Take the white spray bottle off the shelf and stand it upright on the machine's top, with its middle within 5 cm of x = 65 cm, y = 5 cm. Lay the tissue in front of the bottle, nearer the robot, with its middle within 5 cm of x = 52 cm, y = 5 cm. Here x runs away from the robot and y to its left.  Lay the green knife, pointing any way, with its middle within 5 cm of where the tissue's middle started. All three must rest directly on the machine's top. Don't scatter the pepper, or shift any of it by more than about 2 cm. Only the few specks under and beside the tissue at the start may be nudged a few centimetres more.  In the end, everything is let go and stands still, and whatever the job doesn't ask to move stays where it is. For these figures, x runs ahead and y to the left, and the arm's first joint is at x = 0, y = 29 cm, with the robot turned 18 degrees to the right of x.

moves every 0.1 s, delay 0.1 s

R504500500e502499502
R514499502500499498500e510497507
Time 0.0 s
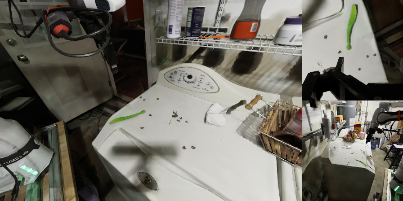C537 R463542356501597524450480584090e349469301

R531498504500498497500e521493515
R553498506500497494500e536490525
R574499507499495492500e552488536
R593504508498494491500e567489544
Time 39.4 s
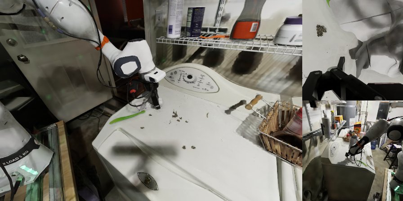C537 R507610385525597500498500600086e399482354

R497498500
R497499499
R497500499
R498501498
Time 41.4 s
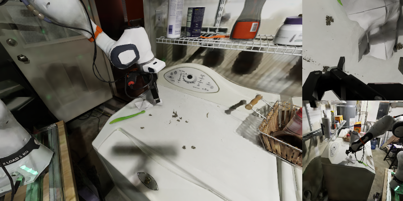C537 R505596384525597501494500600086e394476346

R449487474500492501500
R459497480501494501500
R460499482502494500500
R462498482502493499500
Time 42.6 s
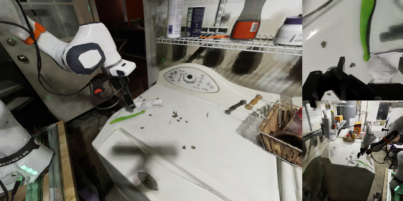C537 R474593367523597506467502594086e378467307

R486510489501502499482
R490511490501503499492
R494509491501503499500
R496507492500503498500
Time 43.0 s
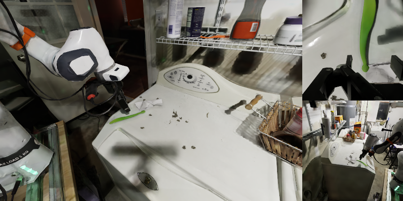C537 R467596364523597509464500593066e375468302

R498506493500503498500
R498505493500503498500
R498505493501503499500
R499505493501504499500
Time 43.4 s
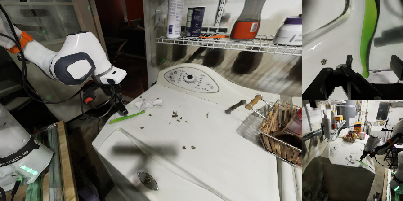C537 R464598363523597509464500593066e374468302

R501502494501504499500
R503501495500504498500
R504499496500503498500
R505499496500503498500
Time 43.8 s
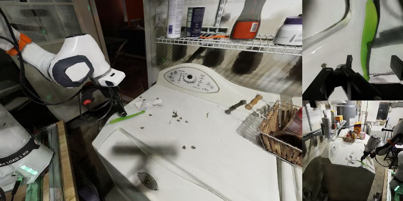C537 R463599362523597509464500593066e374468302

R505499496500503499500
R506499496500504499500
R505499497500503499500
R505499498
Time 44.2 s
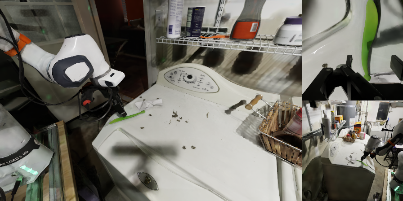C537 R463599362523597509465500594066e374468302

R504499499
R503499499
R503499499
R502500499
